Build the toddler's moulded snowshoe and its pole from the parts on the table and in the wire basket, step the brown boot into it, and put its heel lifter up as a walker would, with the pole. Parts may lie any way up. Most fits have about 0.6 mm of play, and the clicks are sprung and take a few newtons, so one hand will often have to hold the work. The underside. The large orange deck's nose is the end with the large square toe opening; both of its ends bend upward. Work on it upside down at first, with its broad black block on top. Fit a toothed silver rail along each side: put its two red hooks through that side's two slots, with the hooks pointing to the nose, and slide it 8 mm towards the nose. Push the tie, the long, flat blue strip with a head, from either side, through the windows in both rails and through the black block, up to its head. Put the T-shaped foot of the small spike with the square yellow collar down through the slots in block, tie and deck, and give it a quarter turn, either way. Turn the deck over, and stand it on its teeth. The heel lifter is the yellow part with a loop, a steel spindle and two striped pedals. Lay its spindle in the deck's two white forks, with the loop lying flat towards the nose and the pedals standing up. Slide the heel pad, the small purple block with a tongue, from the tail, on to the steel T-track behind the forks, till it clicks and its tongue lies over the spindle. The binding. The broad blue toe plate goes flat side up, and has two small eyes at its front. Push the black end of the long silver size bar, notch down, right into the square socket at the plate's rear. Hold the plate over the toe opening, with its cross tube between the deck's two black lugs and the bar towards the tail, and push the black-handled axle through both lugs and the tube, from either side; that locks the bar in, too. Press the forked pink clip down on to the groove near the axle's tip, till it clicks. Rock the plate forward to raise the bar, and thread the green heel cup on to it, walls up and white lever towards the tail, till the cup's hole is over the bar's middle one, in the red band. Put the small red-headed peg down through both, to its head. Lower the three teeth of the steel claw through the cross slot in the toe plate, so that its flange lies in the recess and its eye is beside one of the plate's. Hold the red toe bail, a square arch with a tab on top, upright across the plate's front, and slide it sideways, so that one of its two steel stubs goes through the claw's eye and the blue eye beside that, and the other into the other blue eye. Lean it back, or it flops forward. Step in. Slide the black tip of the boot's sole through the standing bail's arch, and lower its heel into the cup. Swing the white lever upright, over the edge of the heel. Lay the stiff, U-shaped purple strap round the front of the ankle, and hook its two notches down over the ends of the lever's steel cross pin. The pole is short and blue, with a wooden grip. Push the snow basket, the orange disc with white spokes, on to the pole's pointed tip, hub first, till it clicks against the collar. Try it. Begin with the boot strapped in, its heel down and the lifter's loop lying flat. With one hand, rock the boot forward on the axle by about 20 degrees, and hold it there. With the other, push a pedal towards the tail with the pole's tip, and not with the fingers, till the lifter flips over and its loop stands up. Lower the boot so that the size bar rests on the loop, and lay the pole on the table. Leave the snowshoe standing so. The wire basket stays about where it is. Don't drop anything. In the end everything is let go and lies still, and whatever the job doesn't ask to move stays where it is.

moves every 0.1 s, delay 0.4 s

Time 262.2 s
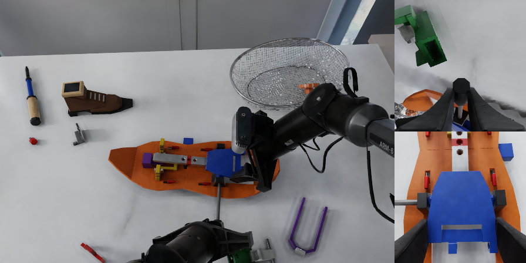C557 R518645326444583503507501600066 L509645293537578551408539507015

R496501493499497501490 L499501515499497499490
R495501493499497501490 L499501516499497499490
R494501492499496500490 L499501517499496499490
R493501490498495500490 L499501518499495499490
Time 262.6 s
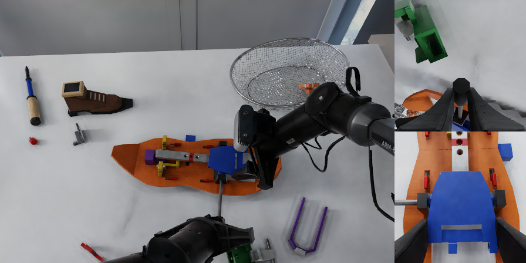C557 R519645328444583505509500600066 L509646295537578550408538508015

R492501489498495501490 L498501518499495498490
R491501487498495501490 L498501519499495498490
R490501486497494500490 L498501520499494498490
R490501485497494501490 L497501520499494498490
